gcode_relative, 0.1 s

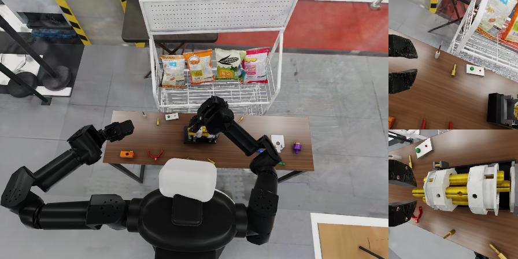R 444 26 152, -18 51 -84, -98 -10 15, 23. L 424 333 186, 51 -22 -83, -83 -37 -42, 18. Camera 4 -26 1327, 35 2 -94, 5 -100 -1

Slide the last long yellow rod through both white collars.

T1 G91 G1 X2.7 Y-2.4 Z5.2 A0.0 B-0.4 C-0.2 S22.3
T2 G91 G1 X0.5 Y-4.8 Z-0.3 A-0.3 B0.1 C-0.2 S0.0
